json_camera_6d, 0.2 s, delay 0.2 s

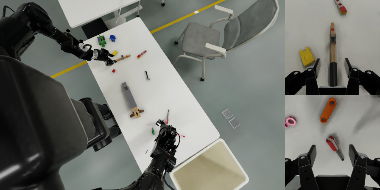R 166 197 780, 23 -10 97, -82 -55 13, 63. L -225 -285 899, 59 -7 81, 40 89 -22, 57. Camera 846, 0 -23 -97
{"right": {"position": [0.166, 0.197, 0.780], "rotation": [-0.520, 0.828, 0.209, -0.824, -0.551, 0.133], "gripper": 0.063}, "left": {"position": [-0.225, -0.285, 0.899], "rotation": [0.703, -0.448, -0.552, 0.399, 0.891, -0.216], "gripper": 0.057}}

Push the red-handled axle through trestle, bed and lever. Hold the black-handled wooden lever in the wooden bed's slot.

{"right": {"position": [0.166, 0.195, 0.790], "rotation": [-0.516, 0.831, 0.209, -0.827, -0.547, 0.133], "gripper": 0.040}, "left": {"position": [-0.217, -0.286, 0.905], "rotation": [0.699, -0.451, -0.555, 0.402, 0.890, -0.217], "gripper": 0.022}}
